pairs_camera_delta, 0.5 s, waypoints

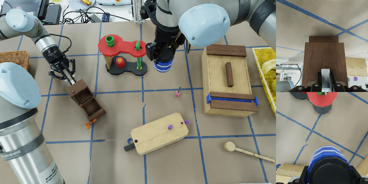R 90 -121 614, 4 42 91, 86 -48 18, 67. L -295 -46 803, 55 83 10, 80 -56 23, 15. Camera 817, -4 -41 -91

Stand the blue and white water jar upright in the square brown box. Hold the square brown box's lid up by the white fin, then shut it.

R: position x=-24 y=+8 z=-19 rotation rx=+0.0 ry=-0.2 rz=-0.4 grip=-40 | L: position x=+0 y=+0 z=-1 rotation rx=+0.0 ry=+0.2 rz=-0.2 grip=-15
